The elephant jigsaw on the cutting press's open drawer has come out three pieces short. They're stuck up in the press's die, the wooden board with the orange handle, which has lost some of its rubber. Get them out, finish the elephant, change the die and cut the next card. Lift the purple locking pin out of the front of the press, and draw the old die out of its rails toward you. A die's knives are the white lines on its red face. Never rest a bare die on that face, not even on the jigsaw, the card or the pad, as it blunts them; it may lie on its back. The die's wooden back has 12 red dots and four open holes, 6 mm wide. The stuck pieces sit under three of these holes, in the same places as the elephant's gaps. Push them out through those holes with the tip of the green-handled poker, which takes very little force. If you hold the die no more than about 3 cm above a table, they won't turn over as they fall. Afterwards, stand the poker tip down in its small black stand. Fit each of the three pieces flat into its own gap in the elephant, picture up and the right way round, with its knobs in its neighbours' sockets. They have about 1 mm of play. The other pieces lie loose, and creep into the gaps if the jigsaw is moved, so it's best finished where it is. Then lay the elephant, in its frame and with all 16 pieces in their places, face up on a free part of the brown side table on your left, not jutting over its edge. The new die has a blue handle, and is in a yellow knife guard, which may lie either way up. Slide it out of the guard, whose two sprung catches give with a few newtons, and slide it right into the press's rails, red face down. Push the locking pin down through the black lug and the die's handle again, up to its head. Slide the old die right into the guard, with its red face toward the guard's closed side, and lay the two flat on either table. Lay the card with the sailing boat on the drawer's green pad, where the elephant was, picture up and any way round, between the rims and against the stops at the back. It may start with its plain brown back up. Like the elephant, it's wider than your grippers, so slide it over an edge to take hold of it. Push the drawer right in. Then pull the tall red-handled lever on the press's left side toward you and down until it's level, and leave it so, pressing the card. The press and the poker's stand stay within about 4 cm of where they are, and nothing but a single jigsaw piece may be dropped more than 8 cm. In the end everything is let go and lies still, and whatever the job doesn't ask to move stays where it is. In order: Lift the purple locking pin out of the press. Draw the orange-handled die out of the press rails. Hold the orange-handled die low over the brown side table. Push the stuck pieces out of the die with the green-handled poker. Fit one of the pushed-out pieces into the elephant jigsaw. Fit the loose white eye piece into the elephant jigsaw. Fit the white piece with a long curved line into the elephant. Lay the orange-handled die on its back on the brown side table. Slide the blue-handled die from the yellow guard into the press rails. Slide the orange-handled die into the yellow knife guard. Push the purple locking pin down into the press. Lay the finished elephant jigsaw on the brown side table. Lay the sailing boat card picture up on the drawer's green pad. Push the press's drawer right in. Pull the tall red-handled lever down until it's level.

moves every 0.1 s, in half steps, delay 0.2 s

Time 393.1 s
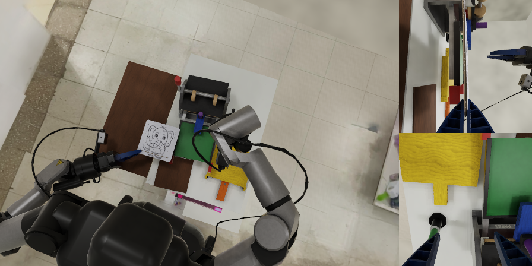C580 R521770299502600508403500522060e544695231 L442789290596500528500400501003e339764222

L455500548
L457500547502502501498
L456498546e503510527
L454498550e505514528
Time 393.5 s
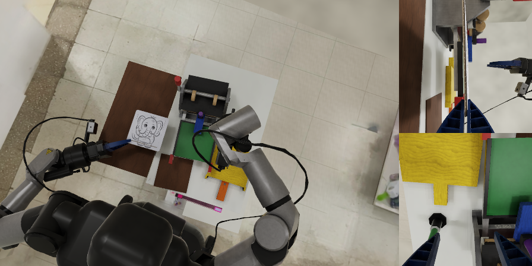C580 R521770299502600508403500522060e544695231 L432790300596501527500400501003e338763227

L457500547503502499498
L458500545
L454500550
L458498545
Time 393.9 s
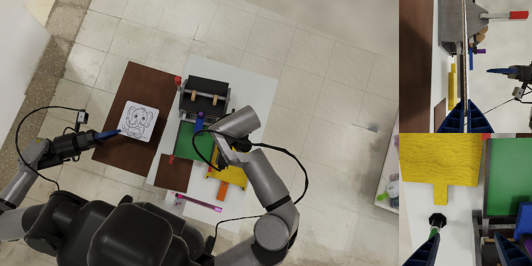C580 R521770299502600508403500522060e544695231 L423791309597500526500400501003e338765234

L459508544
L458520545
L471516534
L476524530
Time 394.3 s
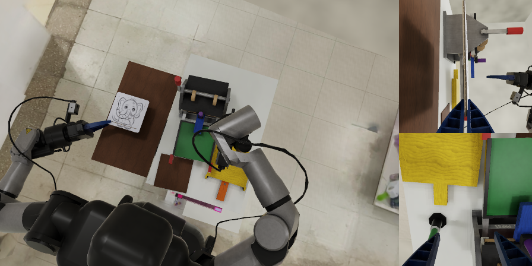C580 R521770299502600508403500522060e544695231 L413794318597500526500400501003e339766241

L472536530
L479530525
L487526518
L488526516
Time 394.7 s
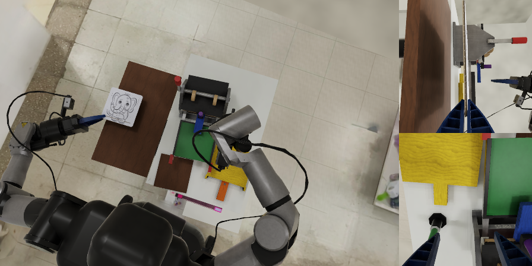C580 R521770299502600508403500522060e544695231 L407800324597501526500400501003e342769249

L489524515
L495514509
L500512504
L502514504
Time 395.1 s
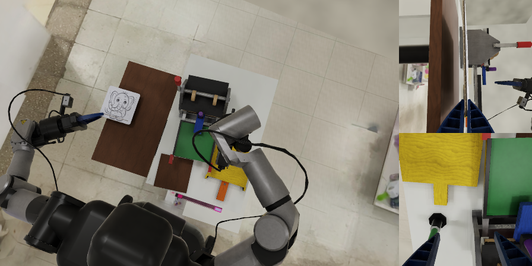C580 R521770299502600508403500522060e544695231 L404804326596500526500400501003e345771253

L503514502
L503512502
L504512500e505498519
L504510500e504494518
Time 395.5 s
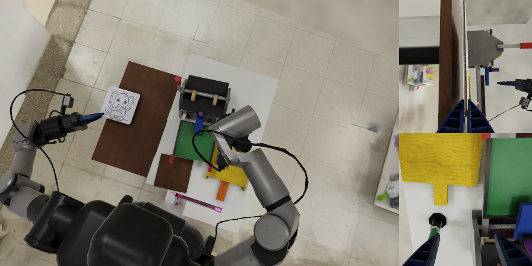C580 R521770299502600508403500522060e544695231 L403808327596501526500400501003e347772256

L503508499
L503506499
hold
L504498500
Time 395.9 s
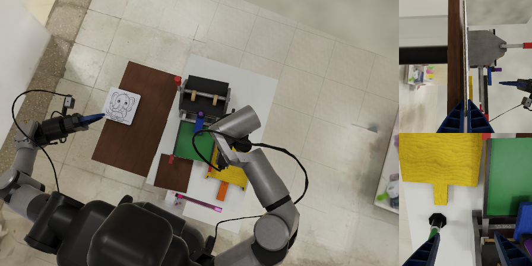C580 R521770299502600508403500522060e544695231 L403810327596501526500400501003e348772257

L504498500
L504498500
L504498500
L504498500
L504498500
L504498500
L503498499
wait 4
R485506489501500498460 L503500499
R469512478504500498460 L503502499
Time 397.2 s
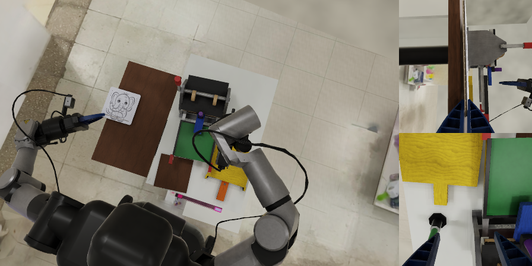C580 R521770299502600508403500522060e544694231 L404810327597500526500400500003e348772258

R452518466505498498462 L502504501
R447520459505498498481 L500504500
R447520459505496498494 L500504500
R447520461506498497500e508508498 L501504498
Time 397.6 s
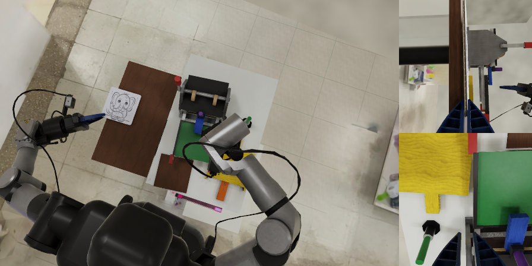C580 R513774293503599512403500524005e545694229 L404810327597500526500400500003e348772258

R446522458506498497500e507514504 L503504499e500494512
R441524458504496500500 Le500492512
R443524459504496500500
R443522459505496498500
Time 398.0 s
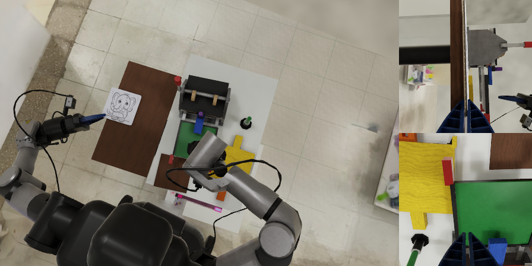C580 R502778285504599517403500524003e545694229 L404811327597500526500400500003e348772259

R443520459506496497500
R445524460506496497500e482516531 L497500501500502500532
R445528460506496497500e480524539 L497500501500502500532
R451526465505496498500 L499500502500500500521
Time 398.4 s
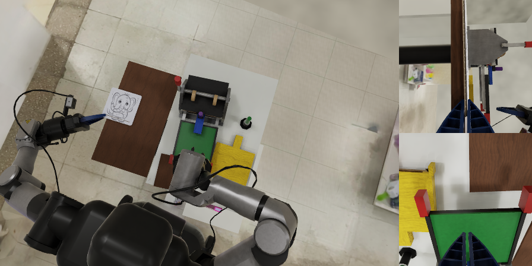C580 R491783278506597522403500524003e542693232 L404811327597500525500400501012e348772259

R473538487514496496500
R488552505519498495500
R498564503520498493500
R503566511522498494500 Le495490504
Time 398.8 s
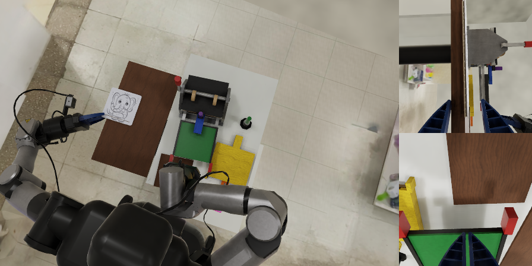C580 R484790276507594533403500523003e537698239 L404811327597500525500400500033e348771260

R505554503515498494500e480540532 L492500498499494502500e482486487
R505540498508498493500 L487502495499488502500
R501522498 L471502490499476502500
R500510496 L462500490499468502500
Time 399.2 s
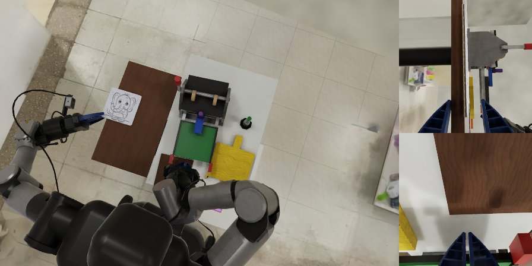C580 R485800279511588546403500523003e533704245 L403811327596501529500400500033e346770256

L462504490499470502500
Re494488499 L468504496499474502500
Re494488499 L489506512500484500500
L505510524500494500500
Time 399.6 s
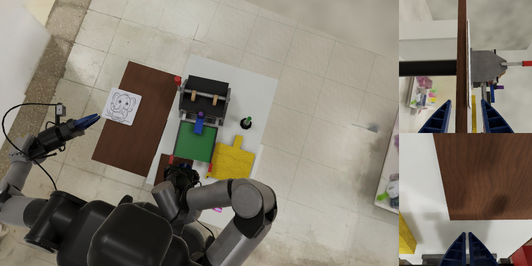C580 R485802278511588545403501523003e532705246 L396811326587502549502400501033e341768245

L509506521
L511506518
L511510518
L511506518
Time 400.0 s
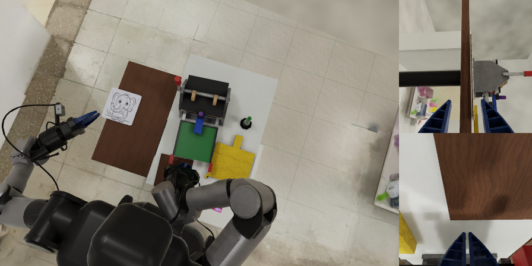C580 R485802278511588546403501522003e531704246 L396813330586503552502400501033e342769245

L509506512
L510504510
L507504511
L507506513
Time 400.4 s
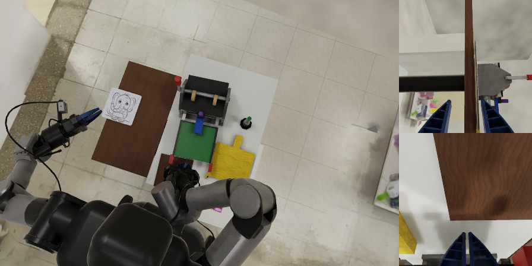C580 R485802278511588546403501522003e531704246 L398814333586502552502400501033e344771248

L507506511
L506502506
L504500500
hold
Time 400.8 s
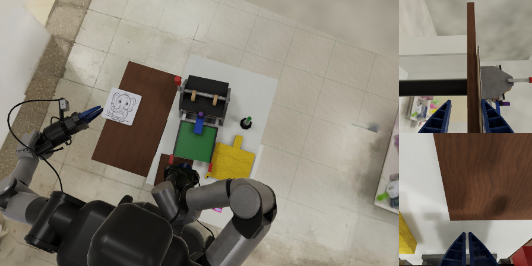C580 R485802278511588546403501522003e531704246 L399815336585502552502400501033e345772249

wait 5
L506500501
L512500502
L514500503
L510500503
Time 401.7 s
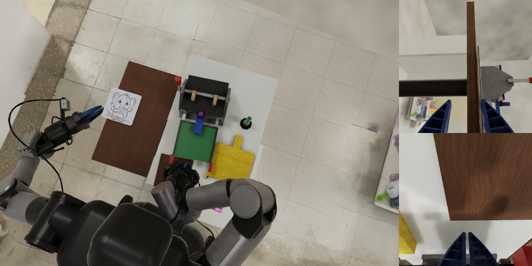C580 R485802278511588546403501522003e531704246 L400815336586502552502400501033e345772250

L510498503
L514498503
L516498504
L516498504
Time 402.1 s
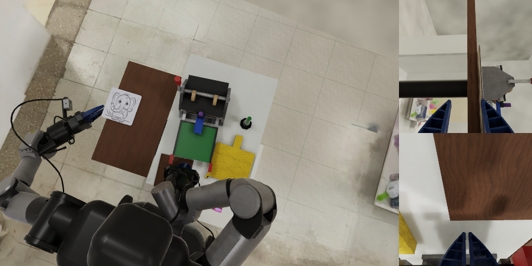C580 R485802278511588546403501522003e531704246 L403815336585503552502400501033e345773250

L516498504
L511498501
L511498501
L512500502
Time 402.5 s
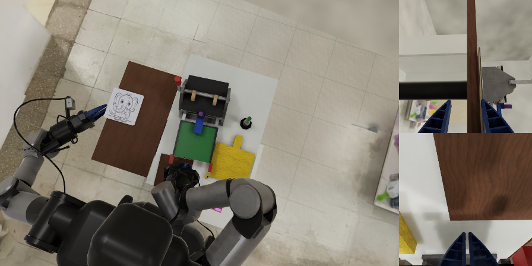C580 R485802278511588546403501522003e531704246 L405815337586502552502400501033e346773250

L516500504
L516498504
L516496504
L510498503
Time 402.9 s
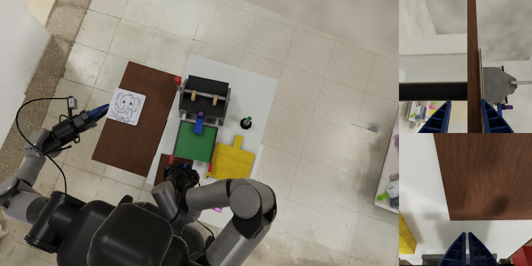C580 R485802278511588546403501522003e531704246 L408815338585503552502400501033e346774250

L511498501
L514500503
L516498504
L516498504
